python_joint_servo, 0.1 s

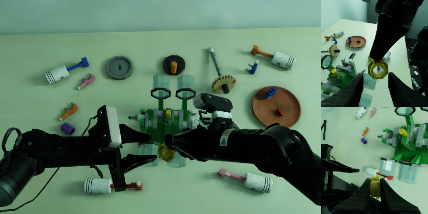R joints 42 77 -58 28 39 25, 229 -18 255, 29 64 -71, 11 -76 -64, 15. L joints -17 75 -41 -77 55 102, 217 45 254, 16 -89 -43, -98 -21 7, 41. Camera 18 12 855, 44 0 -90, -2 -100 -1
right.servo_j([0.732, 1.339, -1.011, 0.490, 0.689, 0.440])
right.gripper.move(0.015)
left.servo_j([-0.302, 1.307, -0.722, -1.338, 0.959, 1.789])
left.gripper.move(0.041)

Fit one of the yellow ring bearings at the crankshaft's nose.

right.servo_j([0.730, 1.336, -1.012, 0.486, 0.685, 0.444])
right.gripper.move(0.000)
left.servo_j([-0.301, 1.309, -0.718, -1.328, 0.968, 1.782])
